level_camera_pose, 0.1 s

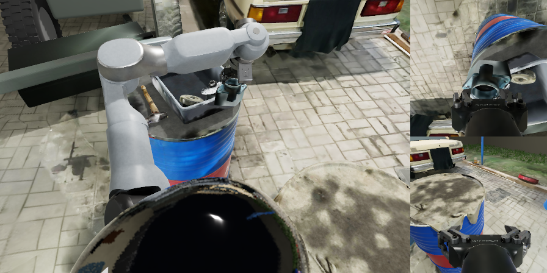R 505 698 -184, 47 57 67, 82 1 -58, 102. L 109 629 818, -3 87 49, -100 -1 -5, 68. Camera 866, 0 75 66, 100 0 0
R626675204547557567582501442102 L527657455497587549400499495068

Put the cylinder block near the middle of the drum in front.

L542658443505587549400500509028
